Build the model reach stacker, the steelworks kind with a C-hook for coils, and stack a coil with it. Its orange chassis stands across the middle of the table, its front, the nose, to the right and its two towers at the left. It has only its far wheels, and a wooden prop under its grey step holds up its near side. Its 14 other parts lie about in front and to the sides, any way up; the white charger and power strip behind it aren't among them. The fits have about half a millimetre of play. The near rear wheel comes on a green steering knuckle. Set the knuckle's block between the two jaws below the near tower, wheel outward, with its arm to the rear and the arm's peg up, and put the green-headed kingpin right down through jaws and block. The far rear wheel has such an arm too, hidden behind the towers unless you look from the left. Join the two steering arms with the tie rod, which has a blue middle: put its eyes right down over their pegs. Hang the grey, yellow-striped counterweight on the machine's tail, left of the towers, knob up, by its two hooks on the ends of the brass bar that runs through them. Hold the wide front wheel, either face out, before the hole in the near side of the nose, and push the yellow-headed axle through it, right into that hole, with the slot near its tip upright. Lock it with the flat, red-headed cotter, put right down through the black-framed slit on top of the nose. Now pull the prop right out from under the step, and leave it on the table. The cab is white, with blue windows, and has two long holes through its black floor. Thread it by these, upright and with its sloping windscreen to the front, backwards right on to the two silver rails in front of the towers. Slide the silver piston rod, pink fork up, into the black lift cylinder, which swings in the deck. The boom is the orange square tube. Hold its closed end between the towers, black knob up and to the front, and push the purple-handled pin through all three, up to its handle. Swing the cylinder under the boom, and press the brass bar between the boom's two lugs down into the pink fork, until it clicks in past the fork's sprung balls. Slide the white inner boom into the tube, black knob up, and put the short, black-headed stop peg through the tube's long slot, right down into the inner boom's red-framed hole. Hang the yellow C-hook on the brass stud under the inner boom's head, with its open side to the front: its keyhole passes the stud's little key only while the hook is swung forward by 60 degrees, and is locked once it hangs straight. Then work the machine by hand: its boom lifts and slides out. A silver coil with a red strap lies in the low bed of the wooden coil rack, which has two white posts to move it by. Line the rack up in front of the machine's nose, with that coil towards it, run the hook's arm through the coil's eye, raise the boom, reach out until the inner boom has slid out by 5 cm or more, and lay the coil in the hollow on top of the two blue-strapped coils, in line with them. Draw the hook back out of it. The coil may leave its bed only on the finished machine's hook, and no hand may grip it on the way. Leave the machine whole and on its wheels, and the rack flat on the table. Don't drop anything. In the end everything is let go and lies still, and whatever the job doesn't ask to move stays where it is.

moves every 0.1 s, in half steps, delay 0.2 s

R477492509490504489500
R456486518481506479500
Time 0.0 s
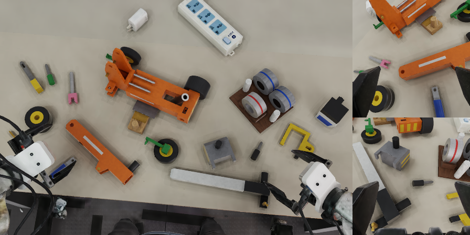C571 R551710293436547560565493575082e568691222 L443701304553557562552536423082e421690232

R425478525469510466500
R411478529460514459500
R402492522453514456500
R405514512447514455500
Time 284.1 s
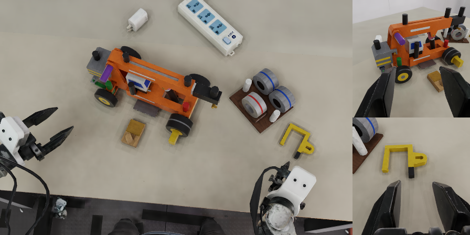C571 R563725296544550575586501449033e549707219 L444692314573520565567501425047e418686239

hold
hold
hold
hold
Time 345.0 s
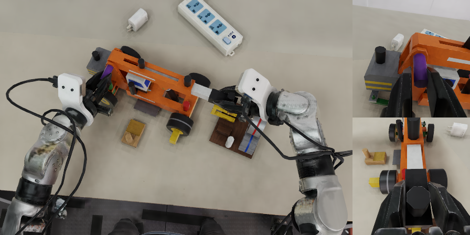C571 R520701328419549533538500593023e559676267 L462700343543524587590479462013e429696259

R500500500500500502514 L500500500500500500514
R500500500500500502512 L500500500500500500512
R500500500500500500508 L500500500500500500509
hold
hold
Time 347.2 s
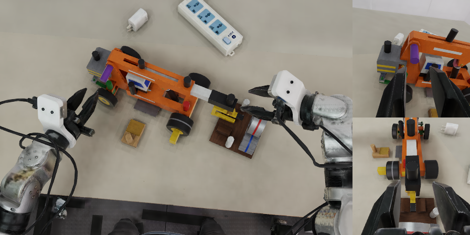C571 R533692322420550533538500593033e565671262 L456694330543523587590479462024e422692247

R502490500
R500492502
R500494502
R500494502
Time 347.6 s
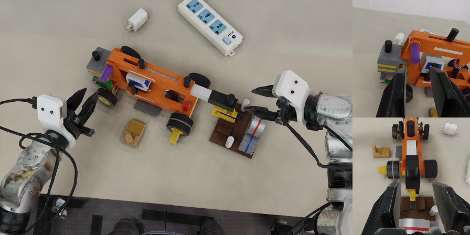C571 R535691322420550533538500592033e566670261 L456694330542523587590479462024e422692247

R500494502
R498496500
hold
hold
hold
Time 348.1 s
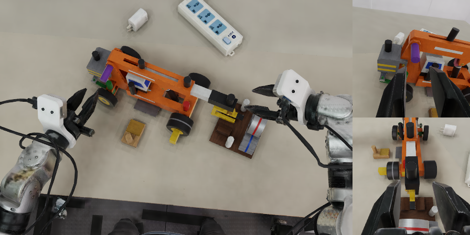C571 R535690322420550533538500592033e566670261 L456694330542524587590479462024e422692247

hold
hold
hold
hold
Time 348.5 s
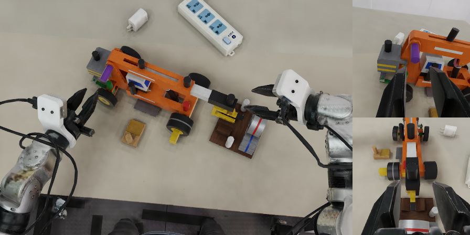C571 R534690322420549533538500593033e566670261 L456694330543524587590479462024e422692247

hold
hold
hold
hold
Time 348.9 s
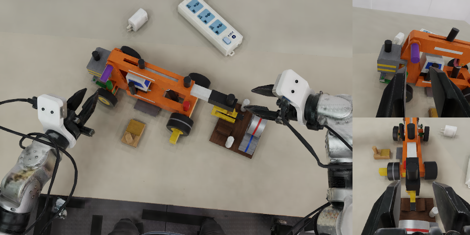C571 R534690322420549533538500593033e566670261 L456694330543524587590479462024e422692247

hold
hold
hold
hold
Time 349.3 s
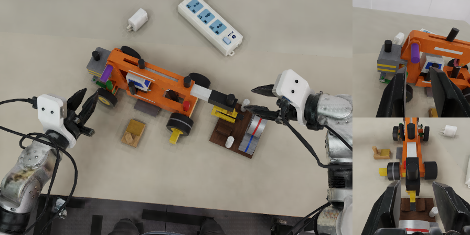C571 R534690322420549533538500593033e566670261 L456694330543524587590479462024e422692247

done
